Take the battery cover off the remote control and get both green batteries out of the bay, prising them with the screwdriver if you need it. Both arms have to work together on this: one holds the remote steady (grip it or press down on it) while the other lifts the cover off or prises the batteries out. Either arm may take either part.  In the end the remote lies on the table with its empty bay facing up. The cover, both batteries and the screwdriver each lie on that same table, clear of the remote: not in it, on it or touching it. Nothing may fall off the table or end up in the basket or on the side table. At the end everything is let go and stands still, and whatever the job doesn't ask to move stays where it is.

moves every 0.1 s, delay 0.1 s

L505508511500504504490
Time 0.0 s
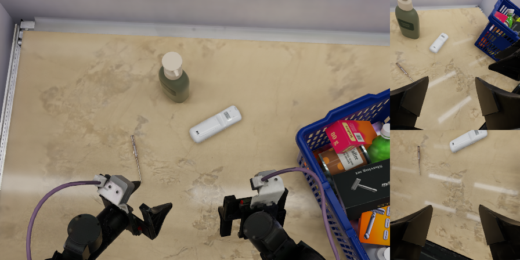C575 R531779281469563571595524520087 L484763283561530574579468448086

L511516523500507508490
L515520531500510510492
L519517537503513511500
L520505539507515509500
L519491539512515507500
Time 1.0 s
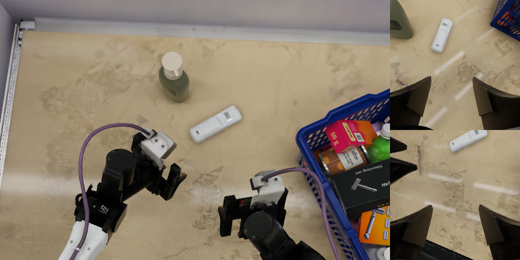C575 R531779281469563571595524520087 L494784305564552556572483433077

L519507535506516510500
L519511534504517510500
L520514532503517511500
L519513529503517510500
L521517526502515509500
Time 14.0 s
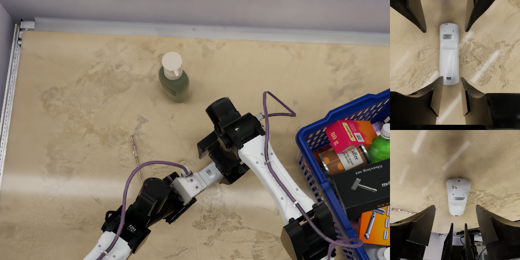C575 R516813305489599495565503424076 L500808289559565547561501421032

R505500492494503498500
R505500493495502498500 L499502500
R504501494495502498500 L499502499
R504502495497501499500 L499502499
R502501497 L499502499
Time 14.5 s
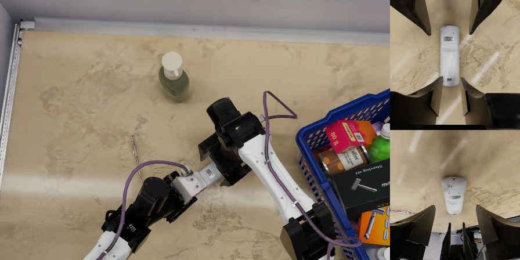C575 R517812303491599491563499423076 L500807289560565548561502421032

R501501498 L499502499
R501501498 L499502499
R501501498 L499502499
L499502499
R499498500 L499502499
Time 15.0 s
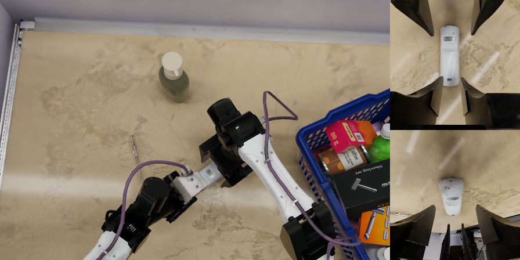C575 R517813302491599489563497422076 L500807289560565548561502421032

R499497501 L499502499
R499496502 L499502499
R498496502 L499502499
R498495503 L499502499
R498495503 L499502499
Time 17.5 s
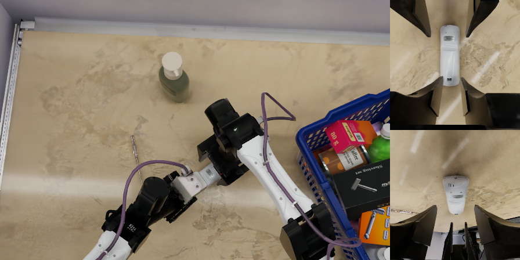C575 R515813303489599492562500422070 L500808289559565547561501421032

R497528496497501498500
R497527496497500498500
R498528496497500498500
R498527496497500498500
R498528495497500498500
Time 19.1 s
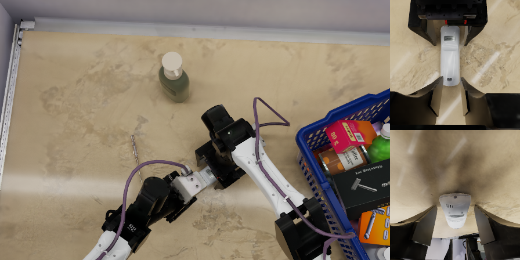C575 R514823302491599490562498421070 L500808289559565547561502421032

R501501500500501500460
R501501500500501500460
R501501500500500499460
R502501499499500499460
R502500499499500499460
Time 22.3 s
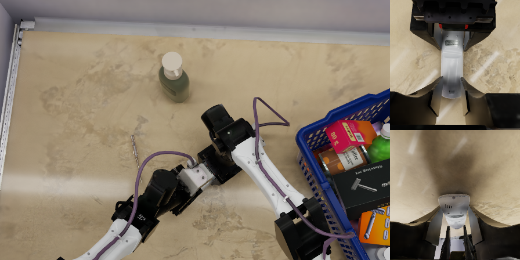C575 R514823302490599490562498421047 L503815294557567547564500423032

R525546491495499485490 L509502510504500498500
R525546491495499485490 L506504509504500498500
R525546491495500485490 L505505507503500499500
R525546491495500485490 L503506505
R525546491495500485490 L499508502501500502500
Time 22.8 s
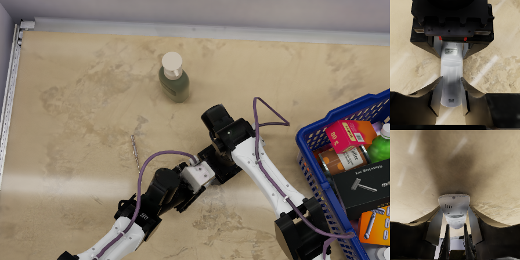C575 R514823302490599490562498421047 L506815296560564549563500423032

R525546491495500485490 L497510499499500503500
R525546491495500485490 L495512497498500504500
R525546491495500485490 L494514495497499505500
R525546491495500485490 L493514495497499505500
R525546491495500485490 L493514495497499505500
R525546491495500485490 L493514495497499505500
R525546491495500485490 L493514495497499505500
R525546491495500485490 L493514495497499505500
R524546491495500485490 L493514495497499505500
R525546491495500485490 L493514495497500505500
R525546491495500485490 L493514495497500505500
R525546491495500485490 L493514495497499505500
R525546491495500485490 L492516493496499505500
R525546491495500485490 L490518491495499506500
R525546491495500485490 L489520489494499507500
R525546491495500485490 L487522488493499508500
R525546491495500485490 L487523487493499508500
R525546491495500485490 L486524486493499508500
R525546491495500485490 L486525485492499508500
R525546491495500485490 L486525485492499508486
R525546491495500485490 L486524485492499508486
R525546491495500485490 L486524485492499508487
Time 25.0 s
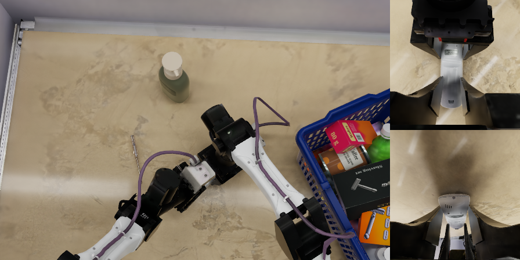C575 R514823302490599490562498421047 L506815296560563549564500423028

R525546491495500485490 L485526485492499509493
R524546491495500485490 L485526485492500509493
R525546491495500485490 L485526485492500509493
R525546491495500485490 L485526485492499509490
R525546491495500485490 L485526485492499508490
R525546491495500485490 L485526485492499509490
R525546491495500485490 L485525485492499508490
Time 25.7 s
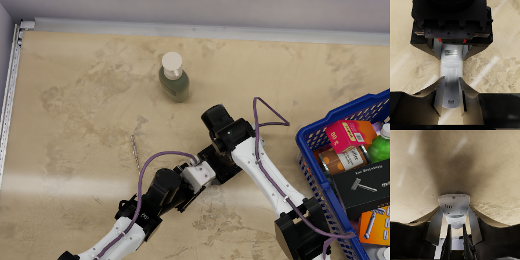C575 R514823302490599490562498421047 L506814296560563549564500423025

R525546491495500485490 L485525485492499508490
R525546491495500485490 L485526485492499508490
R525546491495500485490 L485526485492499509490
R525546491495500485490 L485526485492500509490
R525546491495500485490 L493513492496500505490
R525546491495500485490 L500500500501500501490
R525546491495500485490 L503492503503500500490
R525546491495500485490 L505484505504500498490
R525546491495500485490 L505477506505500498490
R525546491495500485490 L505469506505500498490
R525546491495500485490 L503464503503500499490
R525546491495500485490 L501460501501500500490
R525546491495500485490 L495464489501492499490
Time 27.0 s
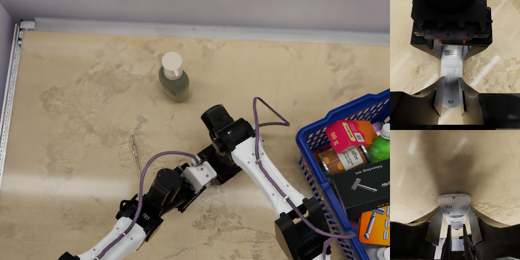C575 R514823302490599490562498421047 L506814296559564549564501423025

R526546492495500485490 L490470479502484499490
R526546492495500485490 L488481471503478497490
R526546492495500485490 L486490468502473497490
R526546492495500485490 L484492473503470496490
R526546492495500485490 L484489477505467496490
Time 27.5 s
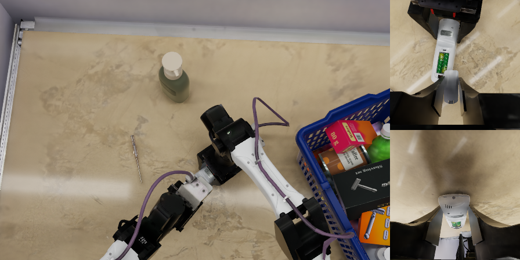C575 R514823302490599490562498421047 L502811284546568557576503435025

R526546492495500485490 L486490484506469495490
R526546492495500485490 L487494488506472494490
R526546492495500485490 L490501497505479494490
R526546492495500485490 L493507502504485494490
R526546492495500485490 L500508507505491493490
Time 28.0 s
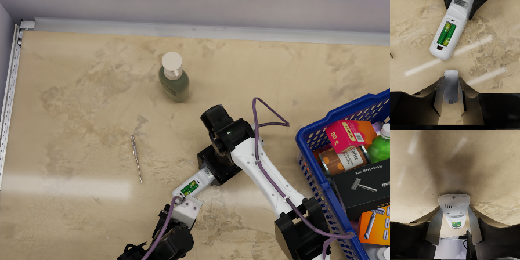C575 R514823302490599490562498421047 L496816274526568569591507459025

R526546492495500485490 L507511509505495493490
R526546492495500485490 L510503509505497493490
R526546492495500485490 L510499506504499494490
R526546492495500485490 L506499501502500496514
R526546492495500485490 L504499500501500497511
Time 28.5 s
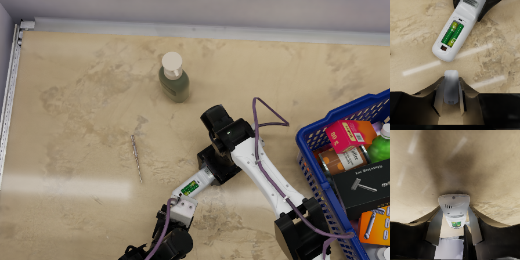C575 R514823302490599490562498421047 L496819276524564573594505465026

R526546492495500485490 L504499500500500497509
R526546492495500485490 L504499499
R526546492495500485490 L504499499
R526546492495500485490 L504499499
R526546492495500485490 L504488499
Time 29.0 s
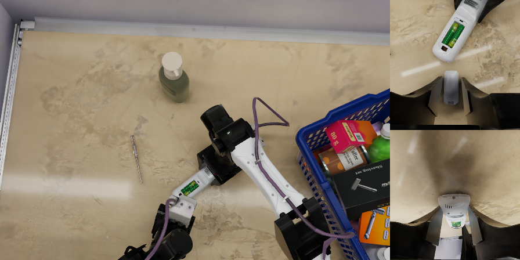C575 R514823302490599490562498421047 L496819276524563574594504466036

R526546492495500485490 L504477499
R526546492495500485490 L495468511493497500500
R526546492495500485490 L489459525487493500500
R526546492495500485490 L485458538483489498500
R526546492495500485490 L477465540480487499500
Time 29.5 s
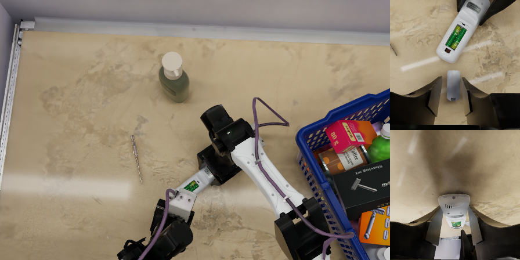C575 R514823302490599490562498421047 L495813280521569569595502469036

R526546492495500485490 L481482520483493501500
R526546492495500485490 L481493514480494503500
R526546492495500485490 L479495516478493502500
R526546492495500485490 L477490528477490501500
R526546492495500485490 L473487537478487500500
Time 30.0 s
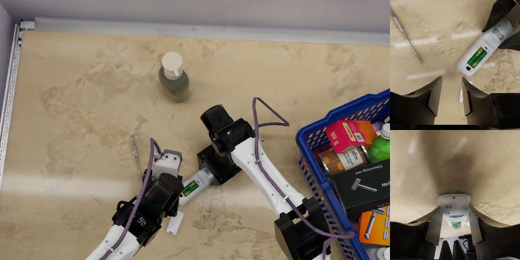C575 R514823302490599490562498421047 L488808292512584554598497483036

R526546492495500485490 L474490533477488500500
R526546492495500485490 L475494528476489501500
R526546492495500485490 L474496526475489501500
R526546492495500485490 L472497525475488501500
R526546492495500485490 L472497522476488501500
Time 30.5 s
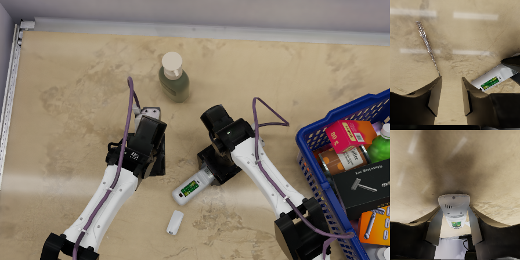C575 R514823302490599490562498421047 L479808309503595531600497501036

R526546492495500485490 L475496517478490501500
R526546492495500485490 L478495510481491501500
R526546492495500485490 L485492501486495500500
R526546492495500485490 L487490499488495500500
R526546492495500485490 L488489500489495500500
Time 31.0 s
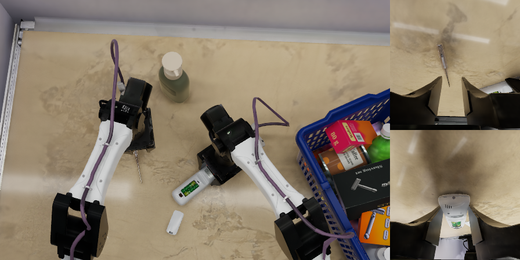C575 R514823302490599490562498421047 L472811319499600509599500514036

R526546492495500485490 L488489505491495500500
R526546492495500485490 L487491504492495500500
R526546492495500485490 L487492500492496500500
R526546492495500485490 L489490500492496500500
R526546492495500485490 L490489502493496500500
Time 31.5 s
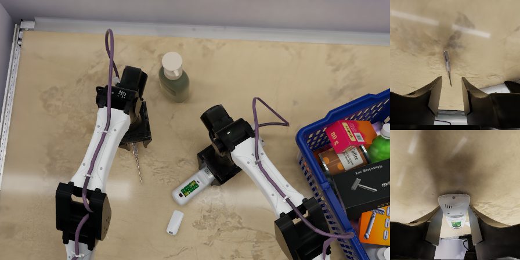C575 R514823302490599490562498421047 L469811323499600501598501518036

R526546492495500485490 L489490502493496500500
R526546492495500485490 L490490498494497500500
R526546492495500485490 L490490495495497500500
R526546492495500485490 L492488493497498500500
R526546492495500485490 L494487495
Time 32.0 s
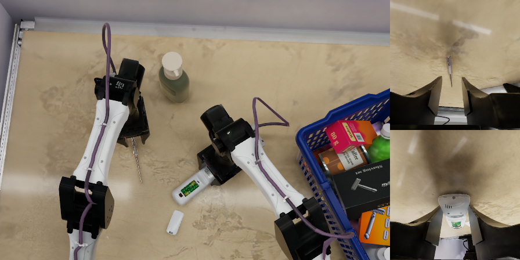C575 R514823302490599490562498421047 L468812325498600495598503520036

R526546492495500485490 L495488497
R526546492495500485490 L495488497
R526546492495500485490 L495488498
R526546492495500485490 L496489500
R526546492495500485490 L498489502
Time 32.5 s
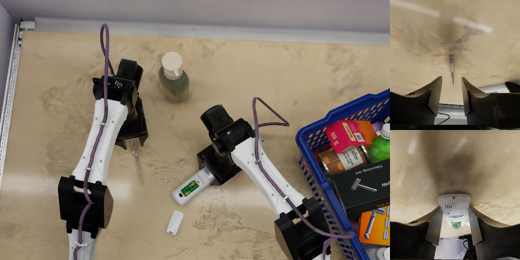C575 R514823302490599490562498421047 L467811323498600493598503521036

R526546492495500485490 L500491502
R526546492495500485490 L501493501
R526546492495500485490 L501495501
R526546492495500485490 L501495501
R526546492495500485490 L501495501
R526546492495500485490 L501496501
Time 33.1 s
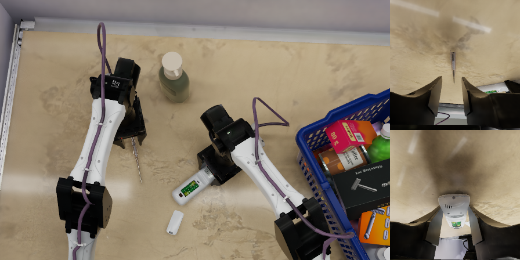C575 R514823302490599490562498421047 L466810324499600493598503522036

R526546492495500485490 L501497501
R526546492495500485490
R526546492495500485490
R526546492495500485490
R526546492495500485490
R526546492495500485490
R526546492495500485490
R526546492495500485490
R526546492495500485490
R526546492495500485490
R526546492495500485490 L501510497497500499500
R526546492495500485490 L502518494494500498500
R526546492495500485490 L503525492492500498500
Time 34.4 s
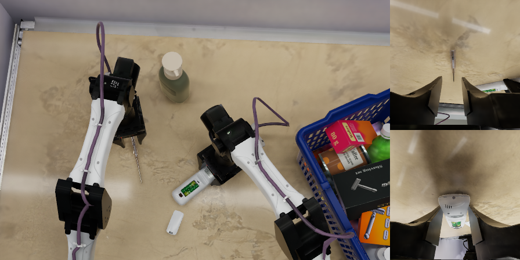C575 R514823302490599490562498421047 L466809324499600495598502522036

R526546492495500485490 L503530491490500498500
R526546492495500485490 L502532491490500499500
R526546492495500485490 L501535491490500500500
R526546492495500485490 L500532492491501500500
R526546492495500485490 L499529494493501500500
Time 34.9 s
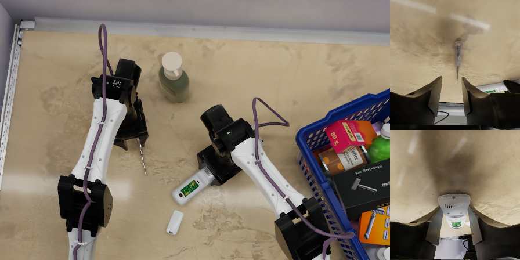C575 R514823302490599490562498421047 L468812323502600490598501522036

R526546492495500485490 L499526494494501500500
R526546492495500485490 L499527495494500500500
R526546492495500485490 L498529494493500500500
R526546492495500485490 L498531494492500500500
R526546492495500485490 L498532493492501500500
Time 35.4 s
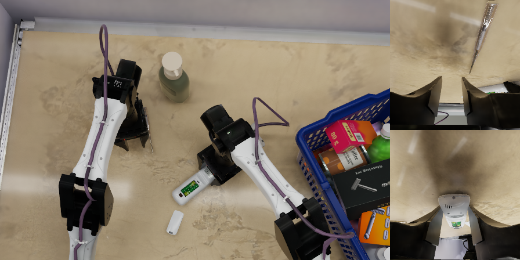C575 R514823302490599490562498421047 L468814323502599489598500522036

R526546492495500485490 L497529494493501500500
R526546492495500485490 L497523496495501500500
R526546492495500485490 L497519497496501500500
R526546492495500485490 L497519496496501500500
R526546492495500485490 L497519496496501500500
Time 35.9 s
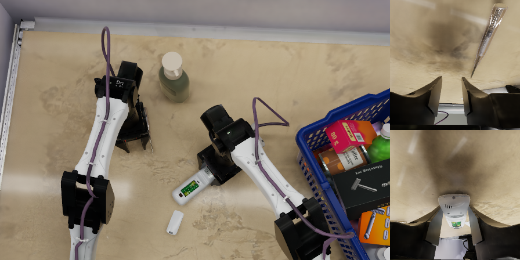C575 R514823302490599490562498421047 L468817323502599487598501522036

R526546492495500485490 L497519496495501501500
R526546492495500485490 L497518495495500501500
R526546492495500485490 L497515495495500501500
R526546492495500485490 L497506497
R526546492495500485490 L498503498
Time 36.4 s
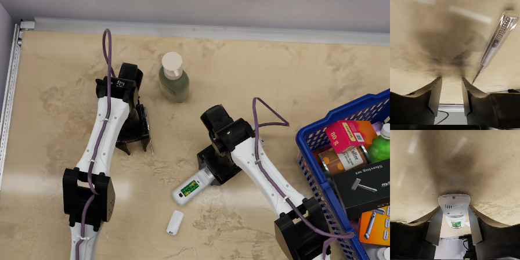C575 R514823302490599490562498421047 L468821322503599484598501522036

R526546492495500485490 L498503498
R526546492495500485490 L498503498
R526546492495500485490 L498503498
R526546492495500485490 L497488501505500502500
R526546492495500485490 L497474503511500504500
R526546492495500485490 L499466509517500505500
R526546492495500485490 L502459518523500506500
R526546492495500485490 L509459533531500505500
R526546492495500485490 L515460540535500505500
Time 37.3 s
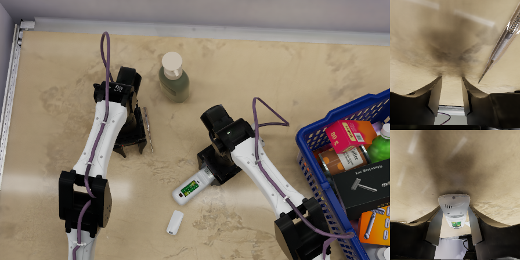C575 R514823302490599490562498421047 L466820321498599489598504521036

R526546492495500485490 L520464544537500505500
R526546492495500485490 L522469547538499505500
R526546492495500485490 L521472548539498504500
R526546492495500485490 L519472549539497504500
R526546492495500485490 L516473547535497502500
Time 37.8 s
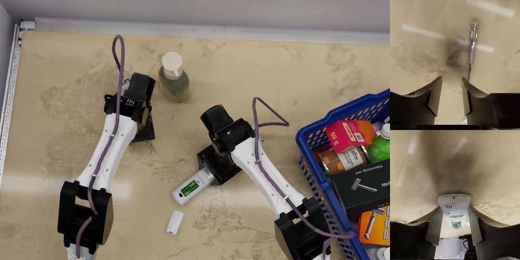C575 R514823302490599490562498421047 L470819328489598517598508518036

R526546492495500485490 L515473546530497500500
R526546492495500485490 L512478540524497498500
R526546492495500485490 L509484531519497497500
R526546492495500485490 L508488523514497497500
R526546492495500485490 L507488518512497498500
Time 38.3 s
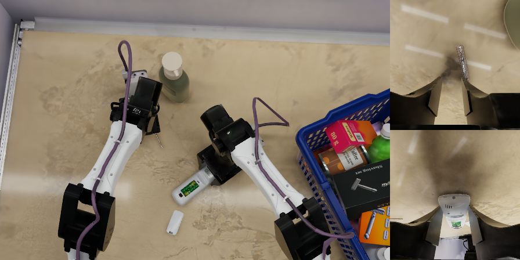C575 R514823302490599490562498421047 L472820336487592536598506520036

R526546492495500485490 L507491515510498498500
R526546492495500485490 L506494513509498498500
R526546492495500485490 L506497512508498498500
R526546492495500485490 L506500511507498498500
R526546492495500485490 L505503511507498499500
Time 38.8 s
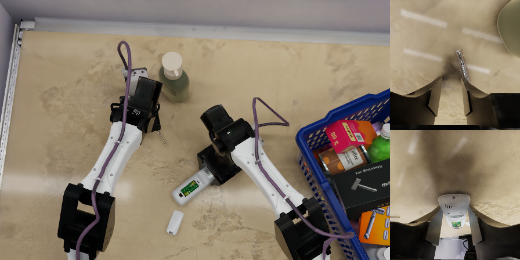C575 R514823302490599490562498421047 L472820339487591540598505520036

R526546492495500485490 L505503509506498499500
R526546492495500485490 L505503508505498499500
R526546492495500485490 L504503506504498499500
R526546492495500485490 L504503505504498499500
R526546492495500485490 L504503505504498499500
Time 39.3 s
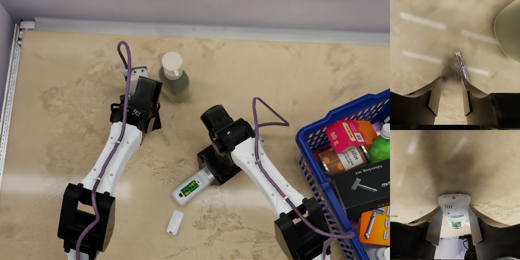C575 R514823302490599490562498421047 L473820340488590542598504520036

R526546492495500485490 L504503505504498499500
R526546492495500485490 L504503504503498499500
R526546492495500485490 L504503504503498499500
R526546492495500485490 L505503504503498500500
R526546492495500485490 L502490501504496500500
R526546492495500485490 L498477498505494500500
R526546492495500485490 L500469501508487502508
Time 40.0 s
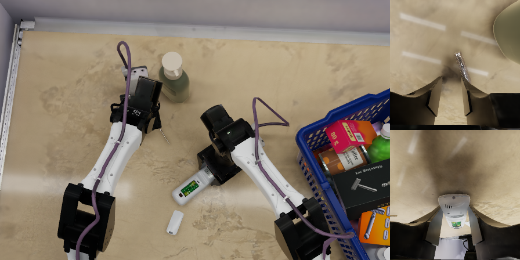C575 R514823302490599490562498421047 L473820340488590543598503521036

R526546492495500485490 L503461505511482503508
R526546492495500485490 L508460510514477505506
R526546492495500485490 L515460516517475504500
R526546492495500485490 L515464520518477503500
R526546492495500485490 L511476518516479503500
